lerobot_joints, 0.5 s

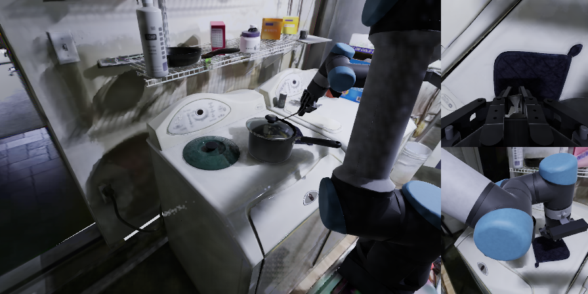R joints -230 -73 110 -138 -74 78, 526 -318 122, 33 4 -94, -76 60 -24, 12. Camera 27 532 567, 64 -50 -58, -61 -79 1
{"j1.pos": -230.5, "j2.pos": -73.0, "j3.pos": 110.3, "j4.pos": -138.2, "j5.pos": -73.7, "j6.pos": 77.6, "grip.pos": 14}

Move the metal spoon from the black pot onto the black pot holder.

{"j1.pos": -242.7, "j2.pos": -67.3, "j3.pos": 121.6, "j4.pos": -149.4, "j5.pos": -54.2, "j6.pos": 98.8, "grip.pos": 0}
